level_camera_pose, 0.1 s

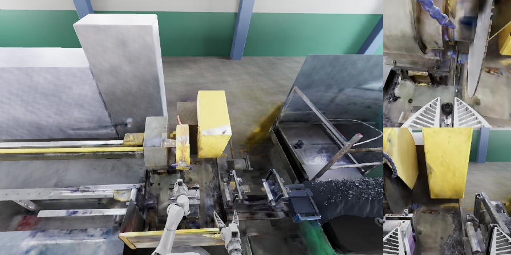R 229 1144 385, -4 38 92, 100 1 4, 119. L -74 1262 640, -14 64 75, 98 1 18, 16. Camera 1678, 1 71 70, 100 -2 0
R557786346496538592600501504119 L481815410486564575598501518016

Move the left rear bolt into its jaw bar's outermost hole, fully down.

L474815410489564576599500515010
